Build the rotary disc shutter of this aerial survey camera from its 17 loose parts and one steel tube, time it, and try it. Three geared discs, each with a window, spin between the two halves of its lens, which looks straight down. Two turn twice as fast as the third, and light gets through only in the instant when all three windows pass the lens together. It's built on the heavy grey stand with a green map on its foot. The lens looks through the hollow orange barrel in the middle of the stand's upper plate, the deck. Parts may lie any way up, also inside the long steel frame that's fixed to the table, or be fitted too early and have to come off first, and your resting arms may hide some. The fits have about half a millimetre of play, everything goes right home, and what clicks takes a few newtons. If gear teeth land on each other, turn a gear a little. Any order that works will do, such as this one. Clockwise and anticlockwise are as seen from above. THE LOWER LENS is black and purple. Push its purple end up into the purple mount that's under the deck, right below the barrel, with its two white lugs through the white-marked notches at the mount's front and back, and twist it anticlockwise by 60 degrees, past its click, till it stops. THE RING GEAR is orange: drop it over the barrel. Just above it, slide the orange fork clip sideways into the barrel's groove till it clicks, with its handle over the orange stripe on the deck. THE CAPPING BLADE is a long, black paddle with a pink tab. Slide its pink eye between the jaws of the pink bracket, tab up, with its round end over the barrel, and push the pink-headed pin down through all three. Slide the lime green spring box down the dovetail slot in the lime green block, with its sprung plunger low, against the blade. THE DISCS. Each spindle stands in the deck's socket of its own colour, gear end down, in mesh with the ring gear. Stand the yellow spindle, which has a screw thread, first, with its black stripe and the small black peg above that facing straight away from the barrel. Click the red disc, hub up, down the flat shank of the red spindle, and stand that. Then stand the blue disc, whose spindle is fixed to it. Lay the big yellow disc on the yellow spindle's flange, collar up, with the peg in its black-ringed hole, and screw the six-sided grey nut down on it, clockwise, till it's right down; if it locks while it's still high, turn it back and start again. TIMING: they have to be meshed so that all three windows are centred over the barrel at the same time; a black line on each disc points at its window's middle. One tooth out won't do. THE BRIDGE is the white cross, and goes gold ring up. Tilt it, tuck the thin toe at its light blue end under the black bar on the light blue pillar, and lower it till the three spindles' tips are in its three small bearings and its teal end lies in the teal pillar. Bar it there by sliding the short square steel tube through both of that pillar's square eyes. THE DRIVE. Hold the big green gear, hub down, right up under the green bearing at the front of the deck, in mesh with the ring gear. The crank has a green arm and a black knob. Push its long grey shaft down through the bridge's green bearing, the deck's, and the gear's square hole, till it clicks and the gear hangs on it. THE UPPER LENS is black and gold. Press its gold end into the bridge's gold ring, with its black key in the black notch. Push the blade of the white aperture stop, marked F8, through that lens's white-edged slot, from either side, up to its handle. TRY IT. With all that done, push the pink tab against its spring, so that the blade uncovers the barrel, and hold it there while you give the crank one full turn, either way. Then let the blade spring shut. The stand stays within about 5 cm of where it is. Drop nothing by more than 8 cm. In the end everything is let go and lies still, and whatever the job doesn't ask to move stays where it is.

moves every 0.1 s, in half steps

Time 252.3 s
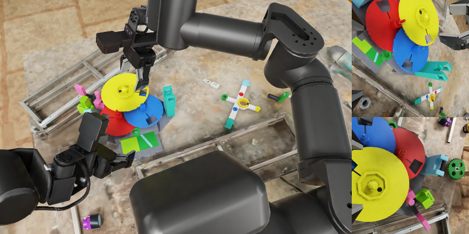C559 R464655372465592483445494583077e559603345 L463663323535570563587500451081e386589238

R539478477495518513507 L554560487488500505491
R539480477495518513505e571522498 L554558487489502503494
R539478477495518513508e567524497 L554556487489500503490
R535480475496518516506 L550558490489500503491
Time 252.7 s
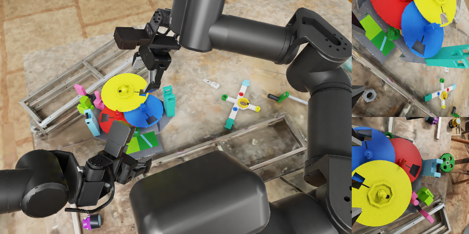C559 R472650368453587486458492590086e573606345 L473674321532575558588499452069e391588257

R534478477496518516500 L553556489489500503494
R536480478495518513507 L550556490490498506490
R535480480495520513507 L552556491491500504491
R535480480495520513505 L552556491491500504494
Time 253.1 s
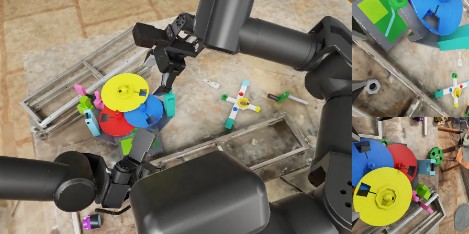C559 R478646365443581491473491596094e585610342 L483685320529580553588500453058e399593274

R535482480497518514507 L552556491491500504500
R535482480497518514506 L555554490489500503500
R536484478495518513500 L552554491489500503500
R535486480495518513506 L553554494491500504500
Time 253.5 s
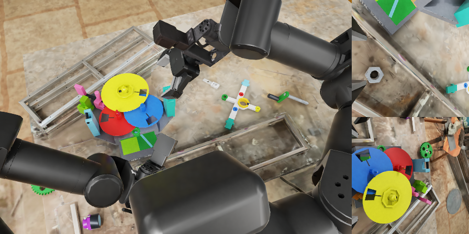C559 R484642361435576497485491599100e594613338 L492695319526584548588499453057e408599286

R535488480497520514505 L551554493491498504500
R532490481497518514500 L549550492491498504500e544560536
R523494487496510507500 L531532496e520548517
R525496486497514510500 L514512498
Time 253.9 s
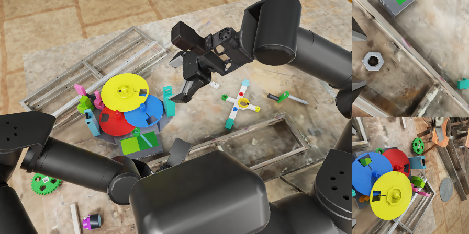C559 R491640358427568505500493600105e605616332 L501704317523587544589499454057e417609294

R530494482497518514500 L504502500
R533498483496518512500
R520500488497510505500
R514502489498506504500 Le490518493
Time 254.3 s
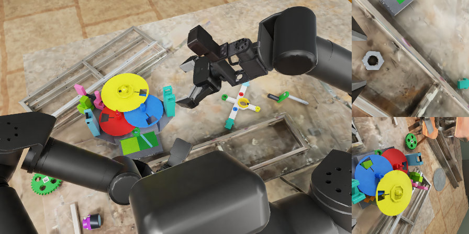C559 R496639355423563511511496599105e613616325 L501704317523587544589500454057e416610294

R514500489499508506500 Le488520492
R517502489499508506500
R514504489497508505500
R514504491498508504500
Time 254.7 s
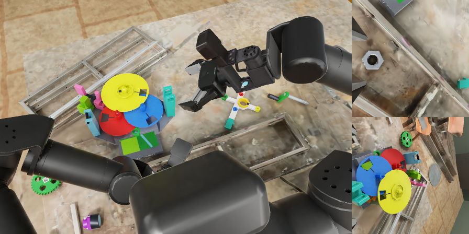C559 R499639353421560515517497598105e618615320 L502704317523587544589499454057e415612293

R514502491498506504500
R513500489497506505500
R508502493 Le490516493
R505504496 Le490514493
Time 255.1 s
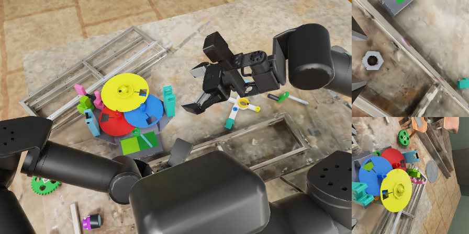C559 R501639352420558518521499598105e622614316 L501704317523587544589500454057e415613292

hold
hold
hold
L504516509500504500500
L509530518500506500500
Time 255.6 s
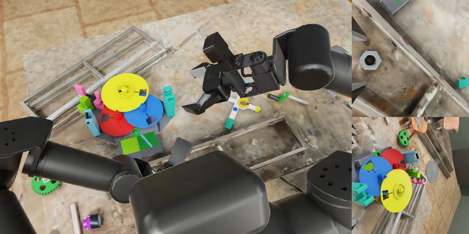C559 R501639352420558517521499598105e622613316 L502706319524587544588499453057e415615292

L505524512
L503522506
L505522507e501528498
L506520505e498528495
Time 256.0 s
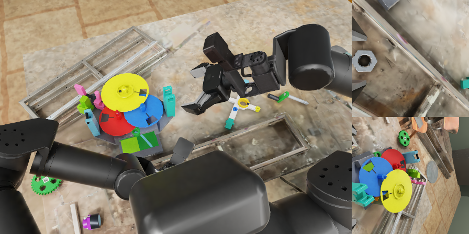C559 R501639352420558517521499598105e622613316 L503710321524587543588500452057e417618293

L506514505
L503514506
L504514505
L505514503
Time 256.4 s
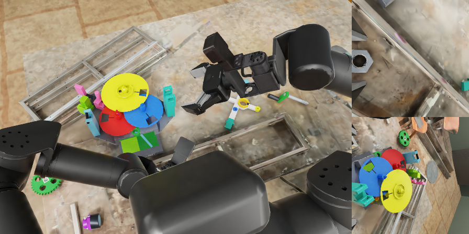C559 R501639352420558517521499598105e622613316 L504713323524587544588500452057e417621293

L502510501e495520493
L502510501e493522492
L503508504
L502506501500502500460
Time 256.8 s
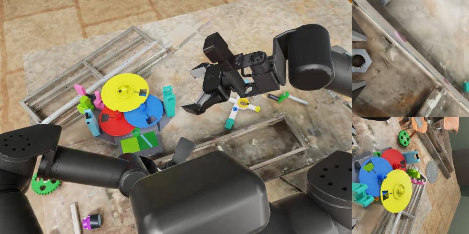C559 R501639352420558517521499598105e622613316 L504714323524587543588499452051e417624293

L501502498500502500460
L501502498500500500460
L501502498500500500466
L501502498500500500466
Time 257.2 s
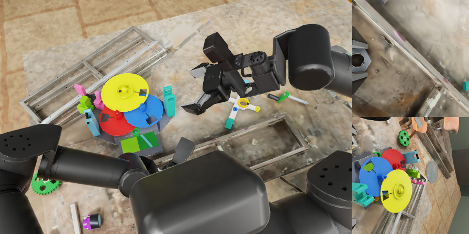C559 R501639352420558517521499598105e621614317 L505714323524587544588500452035e417623293

L501500498500500500466
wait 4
R482474513488504505485 L500476500
R465446525477506510485 L500450500
R471450534477508513477 L494430511501496498490
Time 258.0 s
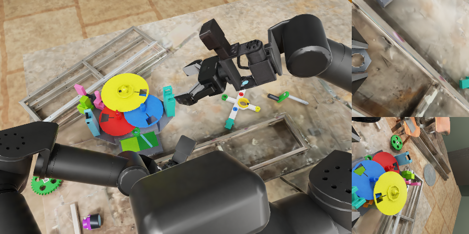C559 R497633354418556513523511597090e618615321 L504709323524587543588499452035e416620292

R489470535480508512485 L489426517500490496490
R496484534479506510492 L485424519498488495490
R496490521488504505500 L491452513499494497490
R499496520488504505489 L489452517502492496490
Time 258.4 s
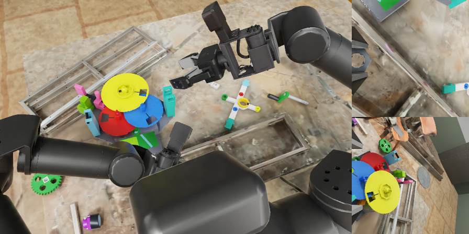C559 R496630360415552510526524594077e615616324 L502697325524587543591496458035e412613290

R501500525482504509489 L483440516497488496490e477476484
R500502534478506511493 L481426524498486495490
R501502521486504506500 L491452518502492496490
R499506520487504504490 L486454518501490498490
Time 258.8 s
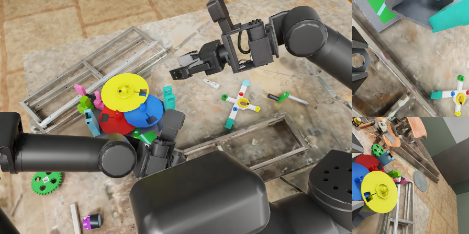C559 R496629365412548507526536589067e614618324 L499687328522588543594493466035e408609287

R499508524480506508490 L478444520497486496490
R502510530478506509493 L473428531499484493490
R501508521487504504500 L484454519500490496490
R499510520488504505491 L482458522500490496490
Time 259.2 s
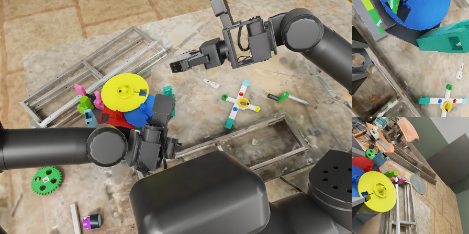C559 R496630369410544504527548584058e613619325 L494677332521588543596489475035e405604284

R499514524482504509492 L474448525496484495490
R500520530477506510494 L465434536498480495490
R500514518486504506500 L480456526502490496490
R497516519487504504491e487520507 L477462526500488496490
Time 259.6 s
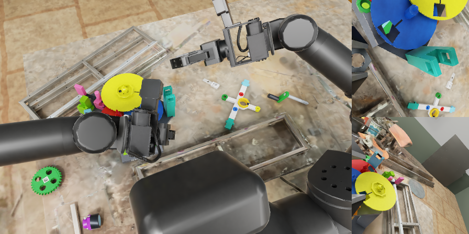C559 R496633374408539502526559576050e611622326 L489668336520588543598485485035e402599281

R493516523480506508492e482524509 L468454531497482494490
R493524526478506509495 L460440542498478495490
R498516517487504504500 L475460526499488497490
R493518517486504506491 L474464529499486497490
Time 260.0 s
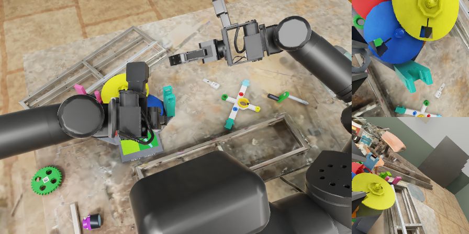C559 R495636378406534500525569568043e609625327 L484659342518589542598482497035e401596278

R491522522482504509491 L464460535497480496490
R490530524478506509494 L455450547500476496490
R493518514486504506500 L474468529499486497490
R490524515486504506493 L472472533501486503490
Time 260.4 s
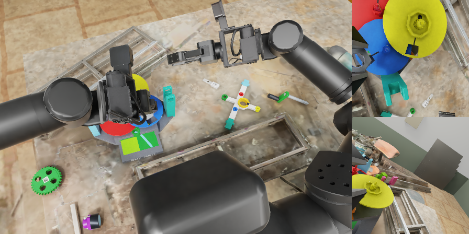C559 R493640381404529500524577559036e606628329 L477653348515589543598480509035e400594276

R483528520479506510493 L460470542503480508490
R483536520478506509495 L457466548504476509490
R478538520477506510500 L458476550502476510490
R473542522474506511500 L455484556501474512490
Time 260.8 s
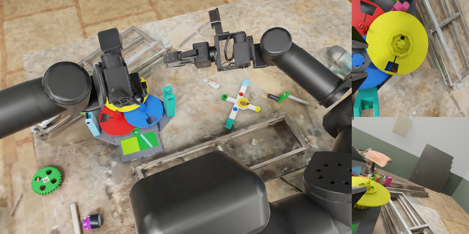C559 R489646386402521500519588544029e601633330 L468648358500589545596487526035e403591279

R477538515478504509500 L464490544502478510490
R470540514478506509500 L468502544502476510490
R462546516474508511500 L463512553502472513490
R469544508480504508500 L473512540502480510490
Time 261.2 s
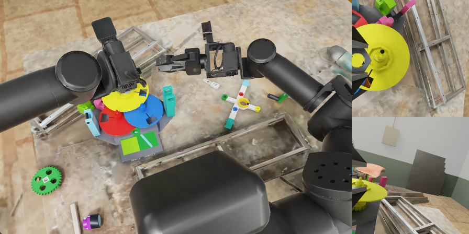C559 R482654389401514501513595528029e594639331 L461649367485588544590494542035e408591284

R469544508480504508500 L478524538502480510490
R462542512477506510500 L477530544502476510490
R461544507478506509500 L481534537500480509490
R469536504483504507500 L487516520502490505490
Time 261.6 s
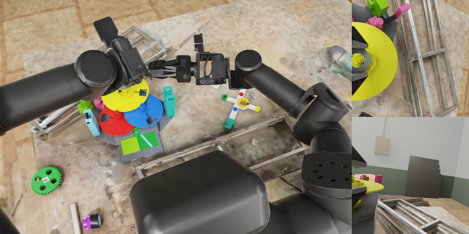C559 R476661391400507503507599514029e587645332 L457655375474587542584499554035e414593289

R474530502488504505500 L496504507
R477524501489502503500e472524497
R479520501489502503500e475520496
R484514501492502503500
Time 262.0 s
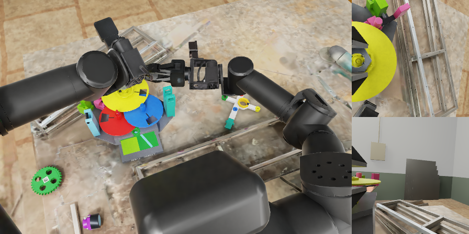C559 R471665391400504505505600506029e582648331 L457655375473587542584499554035e414593290

R488514501
R488514501495500502500
R488512501495502502500
R487510500495502502500 Le503488499
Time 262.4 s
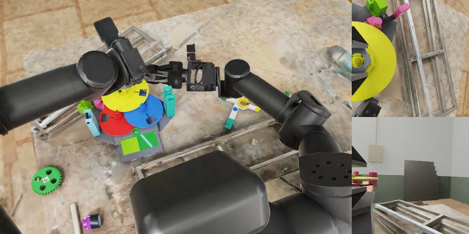C559 R469667392400503506503600503029e580649331 L457655375473586542584499555035e414593290

R489510499 Le503488499
R494506499
hold
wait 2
R488504501
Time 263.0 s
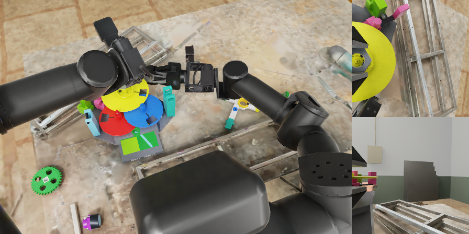C559 R468669392400503506503600502029e579650331 L457655375473586542584500555035e415592290

R477504501
R473500500
R477498501
R481500502
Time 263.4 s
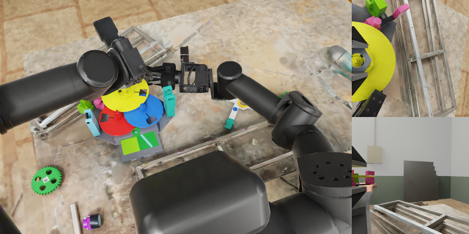C559 R463669392400503506503600501029e575650332 L457655375473586542584499555035e415592290

R490500502
R490500502
R488500501
R485498499
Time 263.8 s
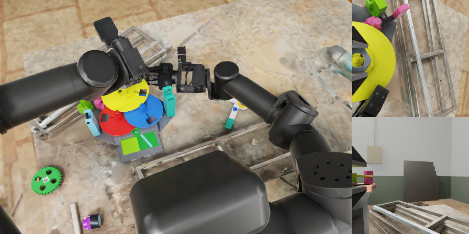C559 R461669392400503506503600501029e573650332 L457655375473586542584499555035e415592290

R486500502
R490500502
R496498500
hold
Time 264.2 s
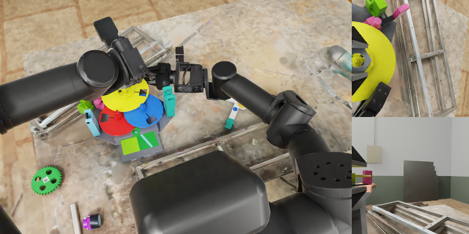C559 R460669392400503506503600501029e572650333 L457655375473586542584499555035e415592290

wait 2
R500500500500500500495
R500498500500500500495
R500498500500500500495
R500500500500500500495
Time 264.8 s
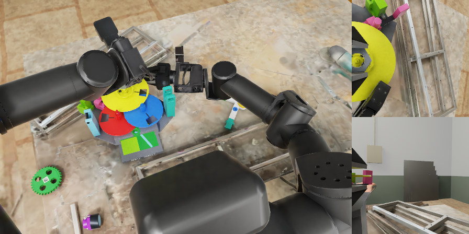C559 R459669392400503506503600502023e572650333 L457655375473586542584499555035e415592290

R500500500499500502495
R500500500499500502495
R500500500500500500495
R500500500500500500495
